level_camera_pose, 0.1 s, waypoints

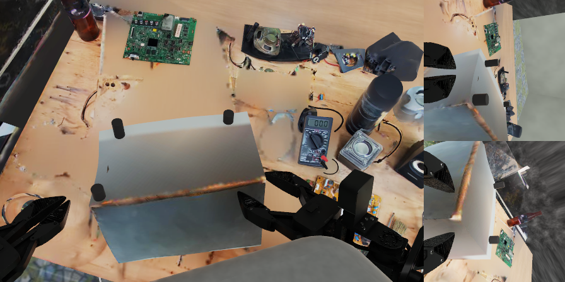R 75 741 198, -69 44 58, 72 33 60, 65. L -267 738 162, 55 41 73, 82 -7 -57, 7. Camera 975, 0 93 36, 100 0 0
R519685299431544558572533560065 L433685291555541573582493443007

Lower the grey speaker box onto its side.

R518685299431543558572534561062 L430688298554540574580503440000
